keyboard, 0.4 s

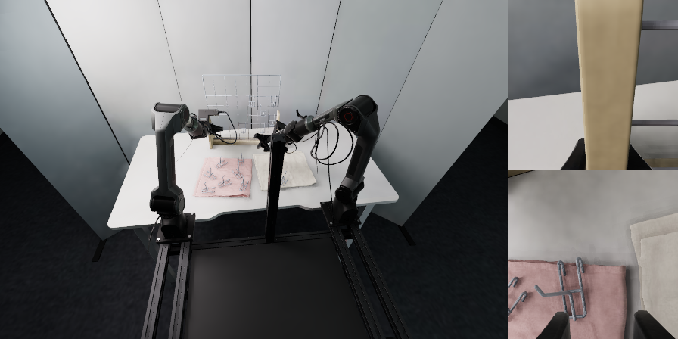R 39 657 818, -50 72 48, 84 54 7, 29. L -229 670 994, 2 49 87, 100 -1 -1, 11. Camera 780, 0 70 72, 100 0 0

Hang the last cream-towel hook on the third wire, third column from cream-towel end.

R> d44 f1 s40 k22 e4 l2 L> x11
